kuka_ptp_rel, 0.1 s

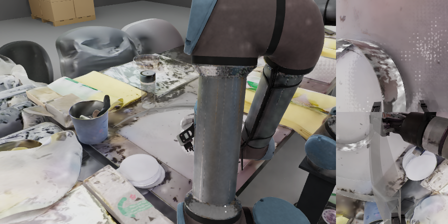R joints 86 -109 116 -121 -58 -29, 449 -29 352, 37 51 -78, -58 78 23, 2. L joints 39 -72 143 -194 -92 -87, 404 -27 32, 32 -44 -84, -50 67 -55, 46. Camera -55 676 669, 58 -63 -52, -73 -68 1

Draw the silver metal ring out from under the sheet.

R: GRIP(0.0)
L: PTP_REL {A1 0.03, A2 -3.00, A3 -0.33, A4 7.82, A5 0.12, A6 0.02}
L: GRIP(28.5)
